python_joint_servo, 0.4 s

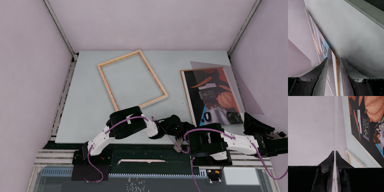R joints -90 51 23 -16 -69 54, 171 -467 182, 94 -24 -25, -21 16 -96, 2. L joints -71 132 63 42 20 100, 163 -232 18, -4 -90 -42, 2 42 -91, 20. Camera -167 14 959, 50 3 -87, 1 -100 -2
right.servo_j([-1.563, 0.899, 0.397, -0.275, -1.209, 0.939])
right.gripper.move(0.002)
left.servo_j([-1.234, 2.304, 1.105, 0.730, 0.344, 1.745])
left.gripper.move(0.020)

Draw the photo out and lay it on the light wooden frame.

right.servo_j([-1.567, 0.913, 0.401, -0.287, -1.204, 0.914])
right.gripper.move(0.000)
left.servo_j([-1.235, 2.316, 1.100, 0.691, 0.352, 1.740])
left.gripper.move(0.021)
